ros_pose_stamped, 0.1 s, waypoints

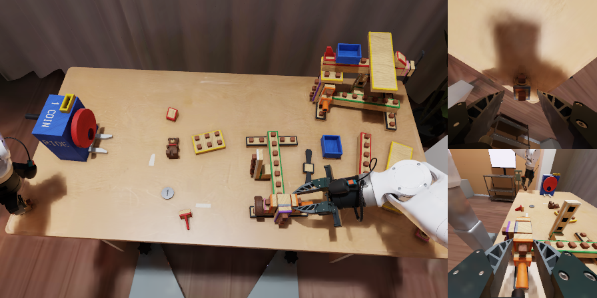R 354 -209 104, -5 87 -49, 100 8 3, 30. L 319 534 41, -16 20 -97, -77 -64 -1, 59. Camera 105 -46 829, 47 3 -88, 7 -100 0
right_pose: {position: {x: 0.3541, y: -0.2094, z: 0.1036}, orientation: {x: -0.580, y: -0.640, z: -0.353, w: 0.360}}
right_gripper: {position: 0.0304}
left_pose: {position: {x: 0.3194, y: 0.5343, z: 0.0406}, orientation: {x: -0.899, y: 0.420, z: 0.113, w: 0.056}}
left_gripper: {position: 0.0587}

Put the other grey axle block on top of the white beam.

right_pose: {position: {x: 0.3540, y: -0.2095, z: 0.1037}, orientation: {x: -0.579, y: -0.640, z: -0.353, w: 0.360}}
right_gripper: {position: 0.0000}
left_pose: {position: {x: 0.3166, y: 0.5351, z: 0.0307}, orientation: {x: -0.899, y: 0.420, z: 0.112, w: 0.051}}
left_gripper: {position: 0.0598}
